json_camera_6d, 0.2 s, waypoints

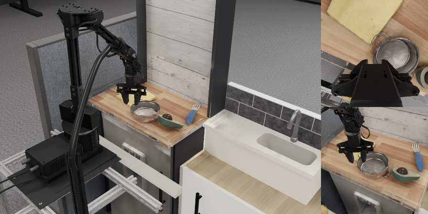R -95 -22 1199, 1 85 52, 97 12 -21, 27. Camera 657, 0 -85 -52
{"arm": {"position": [-0.095, -0.022, 1.199], "rotation": [0.245, -0.507, 0.826, 0.969, 0.122, -0.213], "gripper": 0.027}}

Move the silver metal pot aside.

{"arm": {"position": [-0.096, -0.011, 1.207], "rotation": [0.245, -0.506, 0.827, 0.970, 0.122, -0.212], "gripper": 0.026}}
